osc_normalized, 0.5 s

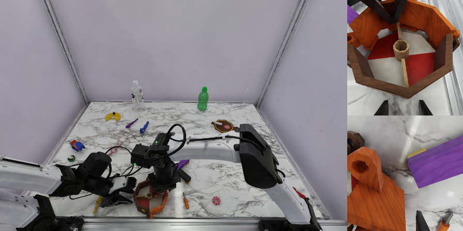R 128 26 39, -3 -2 -100, 36 -93 1, 20. L 108 158 23, -1 -74 -67, -100 1 1, 37. Camera -174 1 659, 77 -1 -64, 0 -100 1

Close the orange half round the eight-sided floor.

[0.000, -0.001, 0.012, 0.000, 0.000, 0.000, 0.56, 0.001, -0.001, 0.004, -0.003, -0.002, -0.003, 0.24]
